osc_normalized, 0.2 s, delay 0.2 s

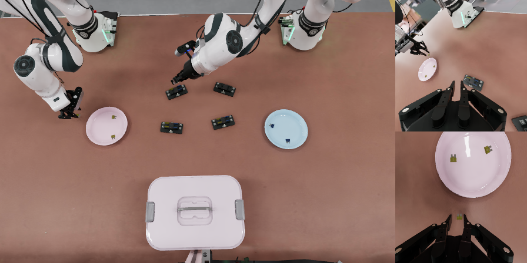R 407 -549 32, 0 0 -100, 99 -14 0, 35. L 316 -89 148, -11 -61 -79, -70 61 -37, 18. Camera 869 28 1034, -35 -3 -94, -1 100 -2

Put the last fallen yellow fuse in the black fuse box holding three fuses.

[0.001, 0.001, -0.008, 0.000, 0.000, 0.000, 0.21, 0.000, 0.000, 0.000, 0.000, 0.000, 0.000, 0.59]
